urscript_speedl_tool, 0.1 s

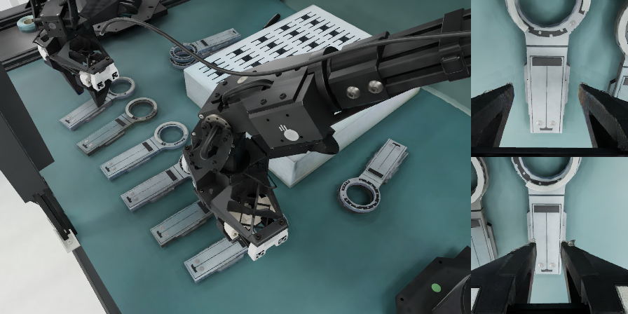R -11 448 253, -1 100 0, 56 0 -83, 17. L -267 475 542, 0 100 0, 79 0 -62, 49. Camera 510, -1 77 64, 100 1 0

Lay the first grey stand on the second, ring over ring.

speedl(in_tool([0.000, 0.000, 0.000, 0.00, 0.00, 0.00]), a=5) # right
rq_move(193) # right
speedl(in_tool([0.000, 0.003, 0.040, 0.00, 0.00, 0.00]), a=5) # left
rq_move(62) # left
